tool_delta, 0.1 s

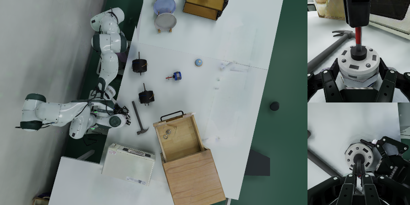R -232 1439 -60, 1 100 -1, -89 1 45, 9. L -229 1527 -68, 64 25 -73, -75 0 -66, 76. Camera 1554, 0 100 5, 100 0 0

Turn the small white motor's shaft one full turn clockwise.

R502501502499499517520 L498497502500500500460
